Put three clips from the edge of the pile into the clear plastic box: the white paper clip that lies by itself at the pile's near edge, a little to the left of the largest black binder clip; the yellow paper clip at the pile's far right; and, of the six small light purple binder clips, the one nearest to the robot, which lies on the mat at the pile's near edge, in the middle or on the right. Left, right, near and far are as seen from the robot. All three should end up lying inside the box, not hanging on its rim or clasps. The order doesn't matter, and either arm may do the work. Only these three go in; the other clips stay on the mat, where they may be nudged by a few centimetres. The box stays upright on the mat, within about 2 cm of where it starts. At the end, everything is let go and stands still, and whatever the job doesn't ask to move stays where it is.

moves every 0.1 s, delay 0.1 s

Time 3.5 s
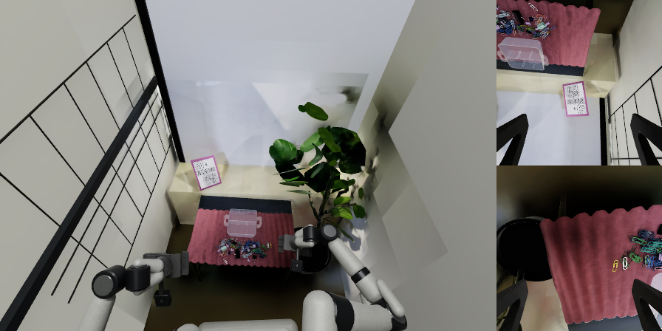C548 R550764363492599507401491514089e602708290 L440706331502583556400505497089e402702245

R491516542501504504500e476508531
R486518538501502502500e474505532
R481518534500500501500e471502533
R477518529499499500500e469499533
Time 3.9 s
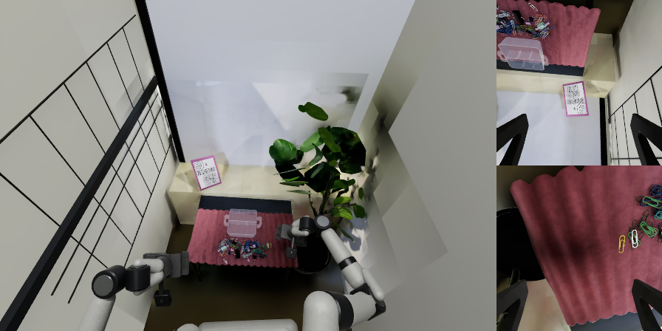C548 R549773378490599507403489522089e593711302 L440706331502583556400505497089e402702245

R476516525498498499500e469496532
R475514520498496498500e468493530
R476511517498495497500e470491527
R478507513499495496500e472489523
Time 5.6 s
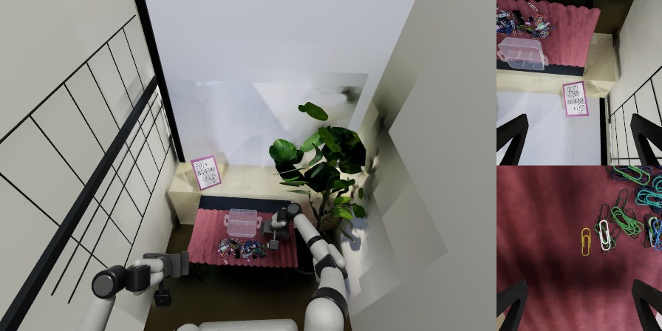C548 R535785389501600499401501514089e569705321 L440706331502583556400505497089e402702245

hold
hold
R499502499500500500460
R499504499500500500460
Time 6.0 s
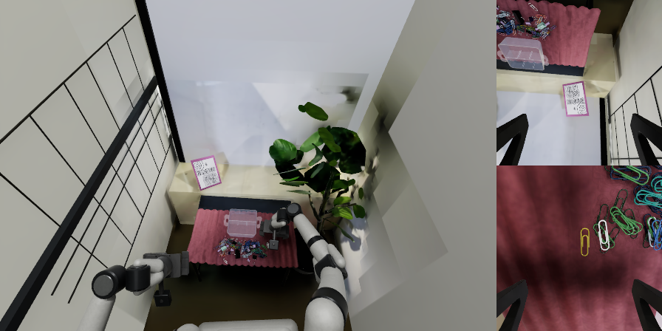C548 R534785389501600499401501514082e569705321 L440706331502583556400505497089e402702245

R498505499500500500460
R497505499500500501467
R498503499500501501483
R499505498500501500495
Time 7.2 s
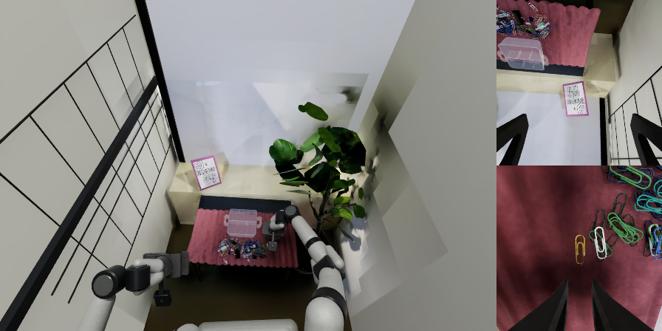C548 R533789389501600500401501513019e568707321 L440706331502583556400505497089e402702245

R500504499
R499502499
R499502499
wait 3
R499501499
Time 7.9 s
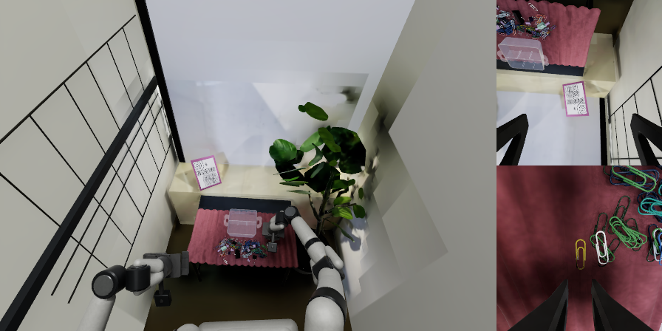C548 R533790388501600500401501513019e568708321 L440706331502583556400505497089e402702245

R500501498
R500502498
R501503499
R501504498
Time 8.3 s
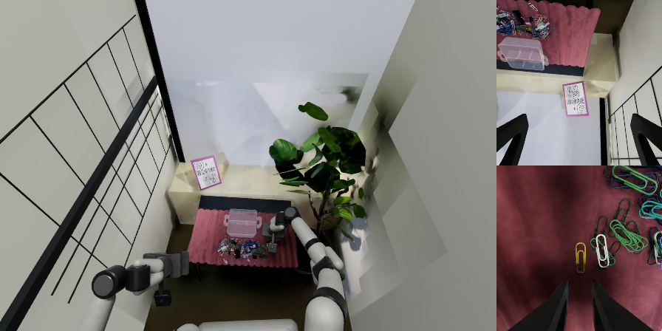C548 R533791388501600500401501514019e568708321 L440706331502583556400505497089e402702245

R499505497
R499504496
R499502495
R500501494
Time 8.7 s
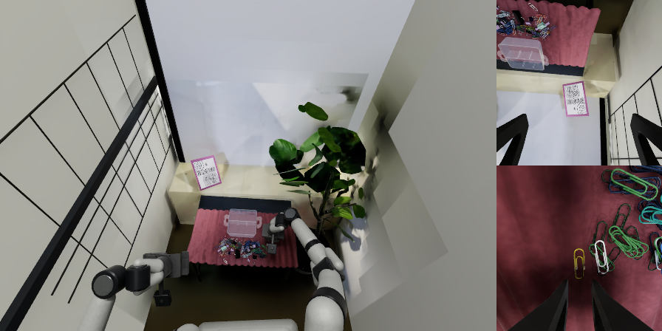C548 R533792387500600500401500514019e568709320 L440706331502583556400505497089e402702245

R501501492
R502501493
R502502495
R502502496
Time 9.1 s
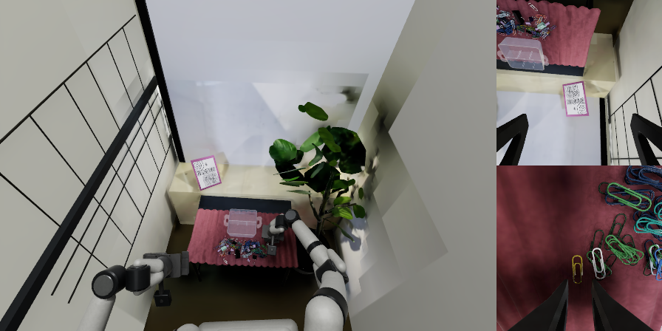C548 R532791386500600500401500514019e571709319 L440706331502583556400505497089e402702245

R501502496
R501503497
R501504497
R501504498
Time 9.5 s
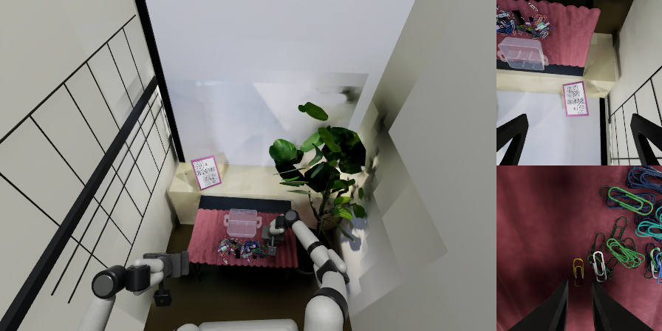C548 R532792385500600500401500514019e571710318 L440706331502583556400505497089e402702245

R501503498
R501502499
hold
hold
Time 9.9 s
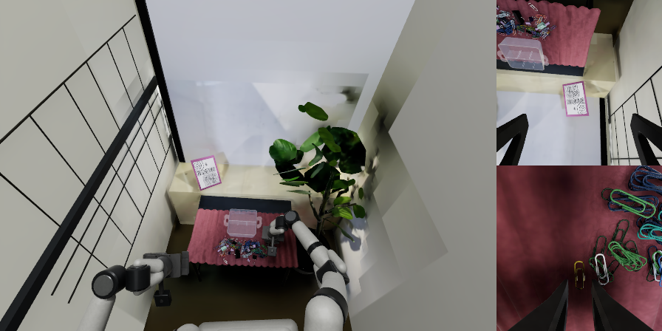C548 R533792385500600500401500514019e571710318 L440706331502583556400505497089e402702245

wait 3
R500502499
R500503499
R500502499
hold
hold
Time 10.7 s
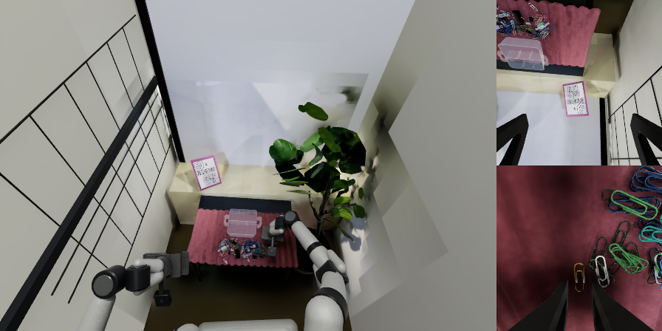C548 R533793385501600500401501514019e571710318 L440706331502583556400505497089e402702245

hold
R500502499
R500502499
R500502499
R500502499
R500502499
R500502499
R500502499
R501502499
R500502499
R500502499
R500502499
R500501499
R500501499500500500487
R500502499500500500487
R501501499500500500495
R502501499
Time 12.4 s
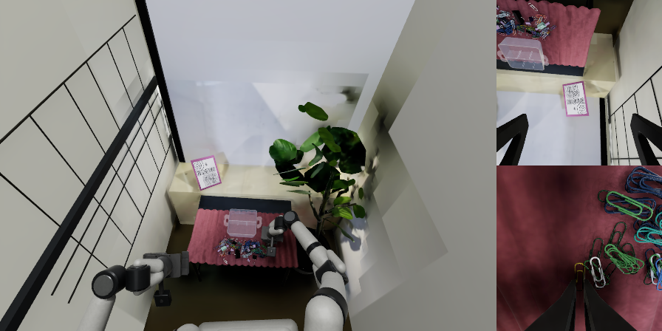C548 R532793385500600500401500514006e571710318 L440706331502583556400505497089e402702245

R501501499
hold
R502499499
R502497499
R502489499
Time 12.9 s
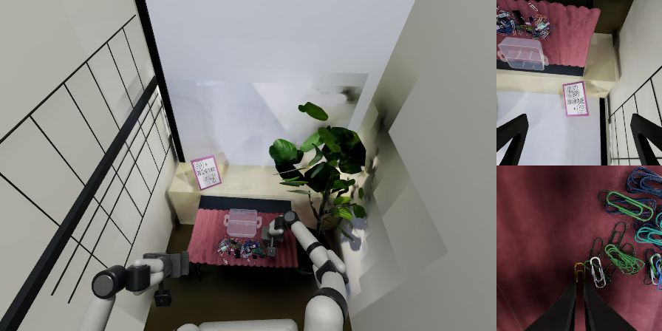C548 R532793385500600500401500514006e571710318 L440706331502583556400505497089e402702245

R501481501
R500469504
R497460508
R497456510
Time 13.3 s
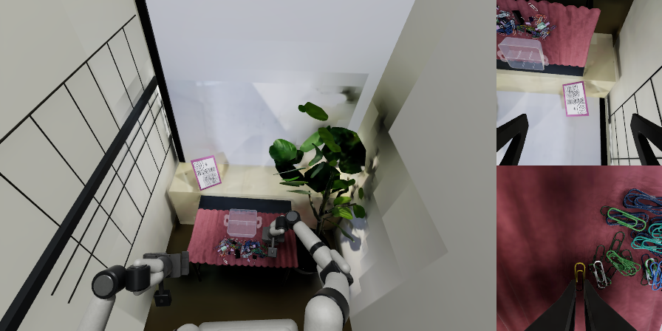C548 R532788382500600498401501514006e574708317 L440706331502583556400505497089e402702245

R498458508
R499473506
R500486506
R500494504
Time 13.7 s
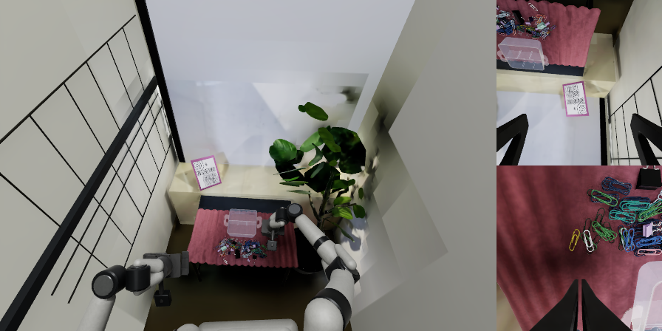C548 R531776384500600499401500514002e577702318 L440706331502583556400505497089e402702245

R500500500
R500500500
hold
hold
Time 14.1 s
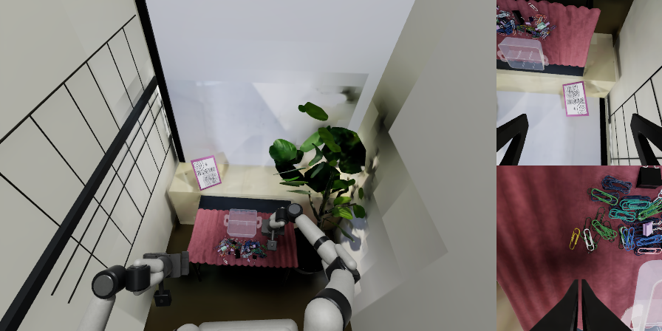C548 R531776384500600499401500514002e577702318 L440706331502583556400505497089e402702245

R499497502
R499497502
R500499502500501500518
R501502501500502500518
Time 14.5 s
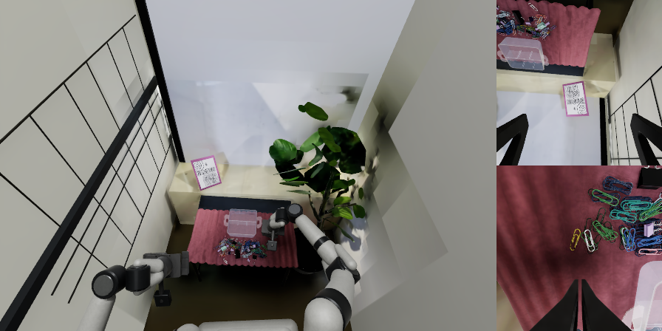C548 R531776384500600499401500514006e577702318 L440706331502583556400505497089e402702245

R501504501500503500510
R501505501500503500500
R502505500500503500500
R502505501500504501500
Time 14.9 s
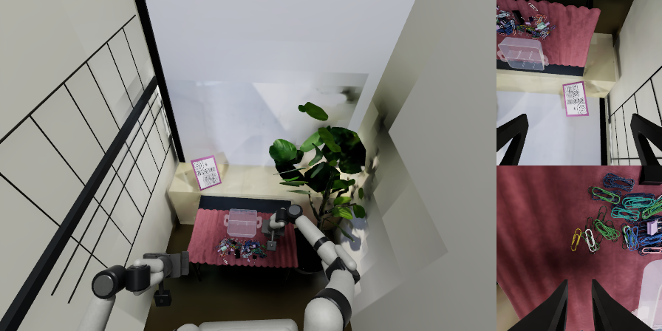C548 R532778385501600500402501518019e577703318 L440706331502583556400505497089e402702245

R502505501500503501500
R501504500
R501503501500503500500
R501504501500504500500
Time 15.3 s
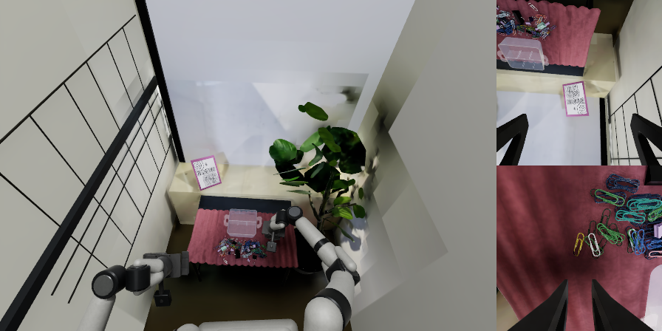C548 R533780384501600499402501520019e577704317 L440706331502583556400505497089e402702245

R502505501500503500500
R502505500500503501500
R502504501500504501500
R501505501500503501500
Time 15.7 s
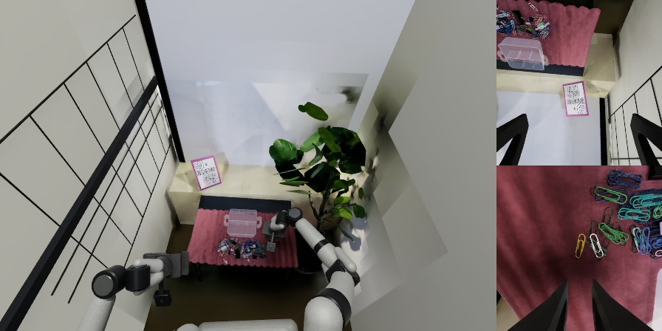C548 R533782384501600499403502525019e577705317 L440706331502583556400505497089e402702245

R500504501500503501500
R500503502
R500503502500503501500
R500503502501503501500
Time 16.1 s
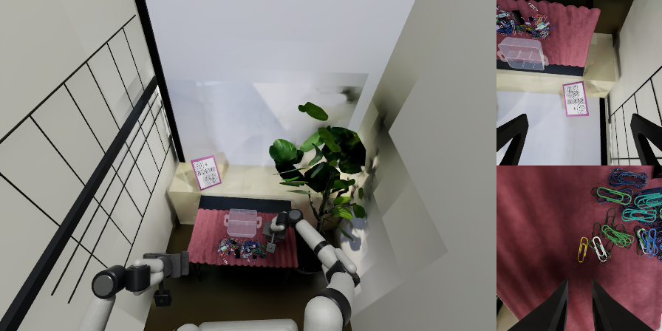C548 R534784384501600499404502528019e578706316 L440706331502583556400505497089e402702245

R500504502501504501500
R500504501500504501500
R500504502500503501500
R500503502500503501500
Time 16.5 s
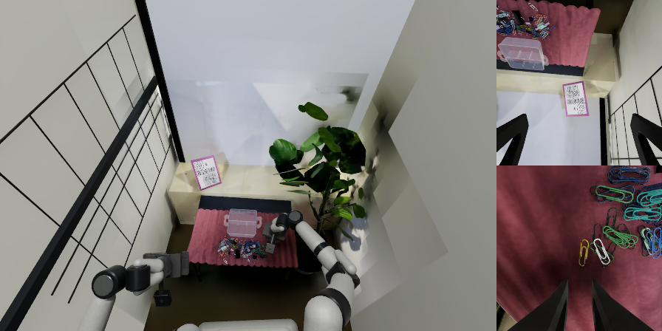C548 R534786384501600498405502532019e578707316 L440706331502583556400505497089e402702245

R501504502501504501500
R499502502
R500503502500502501500
R499502502500503500500
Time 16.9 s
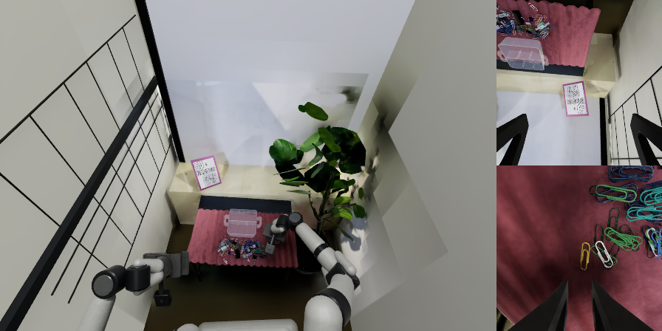C548 R535787384501600499406502535019e578708315 L440706331502583556400505497089e402702245

R499503503501504500500
R498505501500503501500
R498506500500503501500
R497504501500503501500
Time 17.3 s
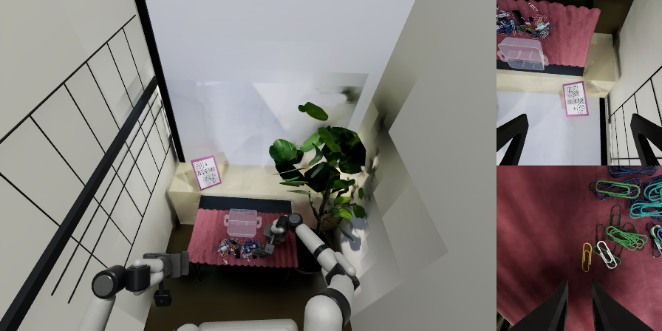C548 R535789384502600499408502539019e578709315 L440706331502583556400505497089e402702245

R498504502500503501500
R498502502
R498500502
R499500503
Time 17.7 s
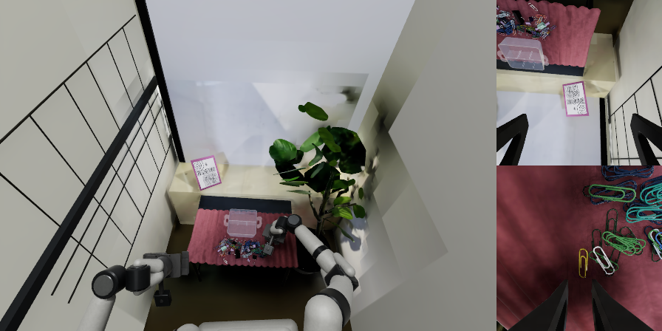C548 R534790384502600498409502541019e577710315 L440706331502583556400505497089e402702245

R499500502
R499499502
R499499502
R499499502
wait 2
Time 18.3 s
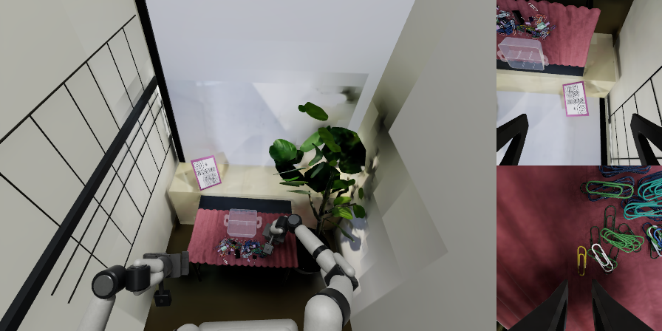C548 R534790384501600499409501541019e577710315 L440706331502583556400505497089e402702245

hold
R500503501500501500500
R500506502
R500507501
R500506499
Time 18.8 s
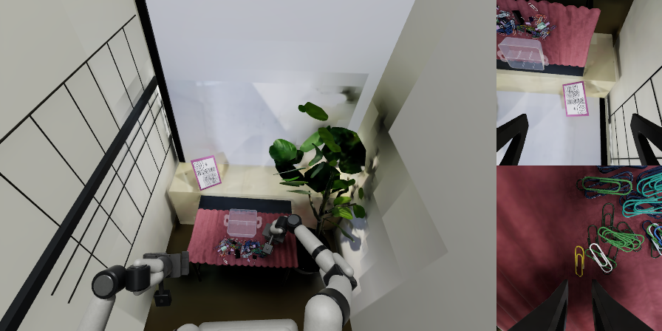C548 R534791385501600499410501543019e576710315 L440706331502583556400505497089e402702245

R499503497
R498502496
R498501495
R498500495
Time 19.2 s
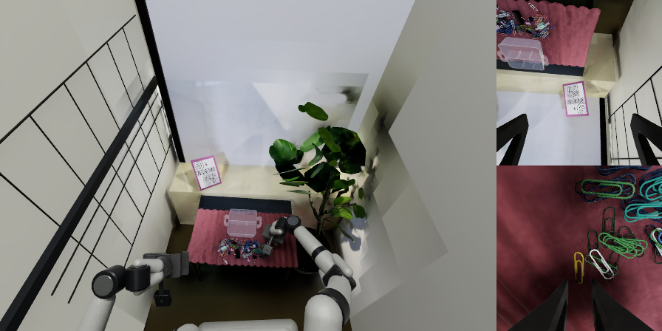C548 R534793385500600499410501543019e576711315 L440706331502583556400505497089e402702245

R500501495
R500502494
R500502494
R500501495
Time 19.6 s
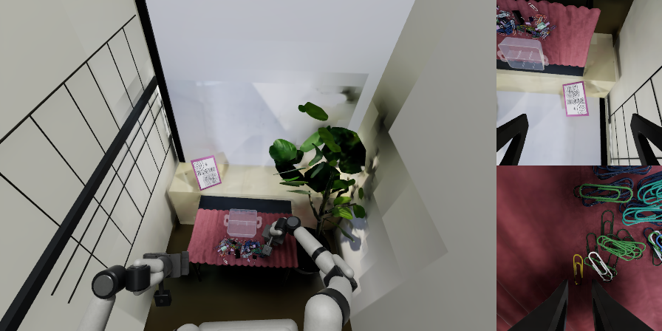C548 R534793384501600500410501543019e577711314 L440706331502583556400505497089e402702245

R500502496
R500503497
R500504497
R500503497
R498502497
R498502497
R498502497
R499502497
R499502497
R499502497
R499502497
R500502497
R500502497
R500502497
R499502495
R498502493
R499503494
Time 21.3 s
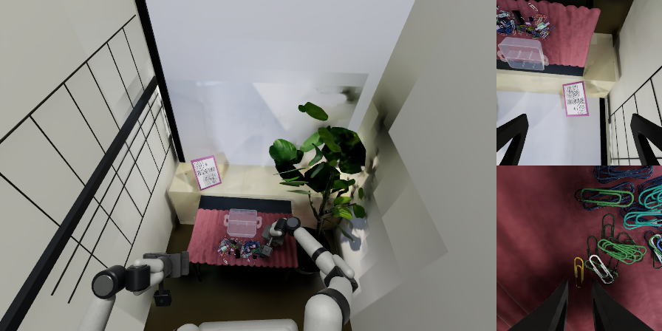C548 R533793384501600500410501543019e577711314 L440706331502583556400505497089e402702245

R500504495
R501504496
R502505496
R501505496
R501504496
R501504496
R501504496
R501504496
R500504496
R500504496
R500504496
R501503495
R501502493
R502503492
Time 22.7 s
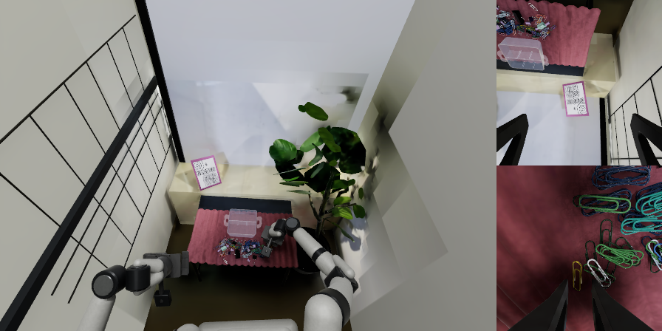C548 R533793383501600500410501543019e578711313 L440706331502583556400505497089e402702245

R501503492
R502504494
R502505495
R502504496
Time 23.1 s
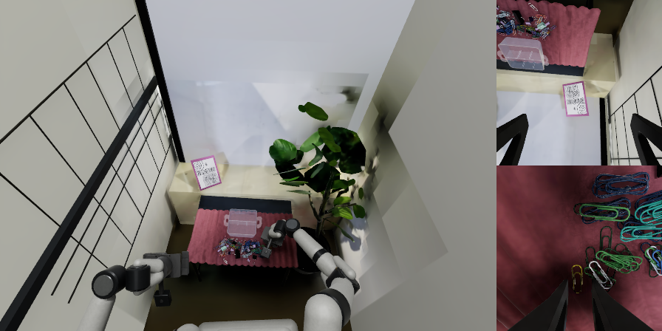C548 R533793382501600500410500543019e578712313 L440706331502583556400505497089e402702245

R502504496
R501504496
R502503496
R502503496
R502503496
R502504496
R502504496
R501504496500501500487
R501503496500500500487
R505505495499500499494
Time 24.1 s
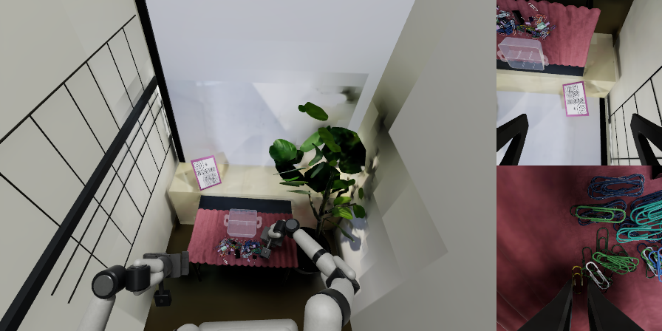C548 R532793382500600501410500543009e578712313 L440706331502583556400505497089e402702245

R505503497
R505503497
R505503497
R504503498
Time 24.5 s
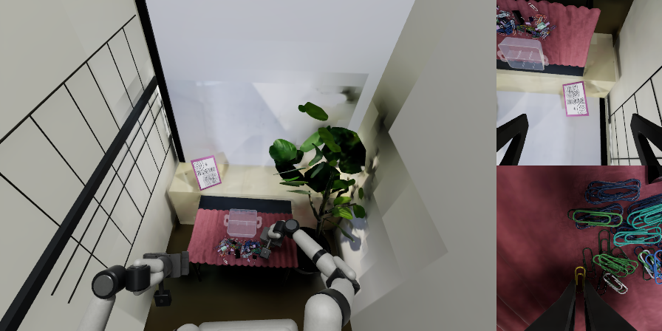C548 R531793382500600501410499543007e579712312 L440706331502583556400505497089e402702245

R504503498
R504503498
R504503498
R504503498
R504503498
R504503498
R504503498
R504500498
R504499498
R504491498
R503482499
R501464503
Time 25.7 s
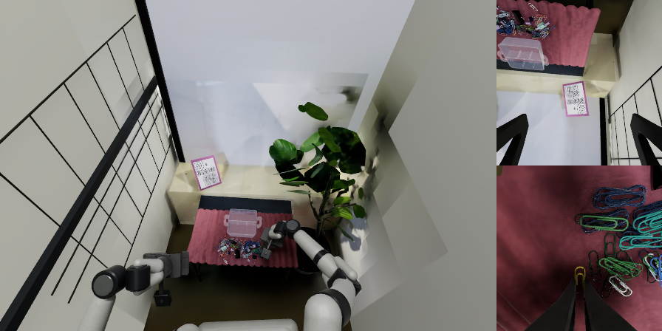C548 R532793380500600499410500543007e580711312 L440706331502583556400505497089e402702245

R496447511
R497458514503500500500
R501479511
R503494505
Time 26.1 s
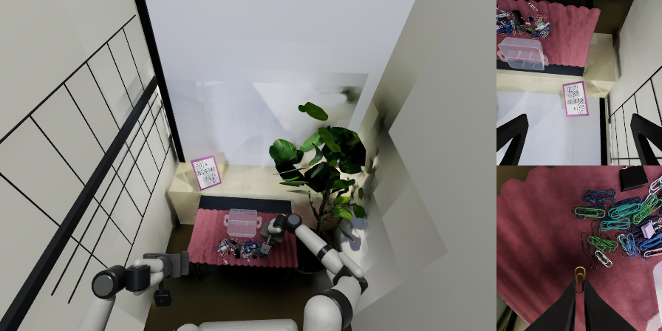C548 R530780381500600499409500542007e583706312 L440706331502583556400505497089e402702245

R503495504
R502495505
R501494505
R501495505
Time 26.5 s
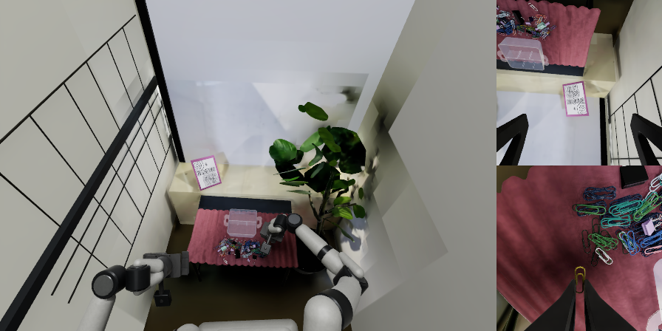C548 R531780381500600499409500542007e583706312 L440706331502583556400505497089e402702245

R500497503
R500498502
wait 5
R495500506503498500500e496500503
R480501519508493499500e485500511
R460500533514486498500e470500520
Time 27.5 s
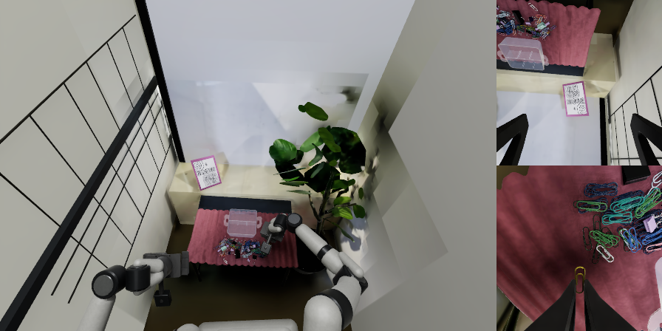C548 R531780383502600502409501542007e581706314 L440706331502583556400505497089e402702245

R439497537518479499500e459498525
R431493533518476499500e456496524
R439491526514478498500e460494519
R458492515509485498500e472494513
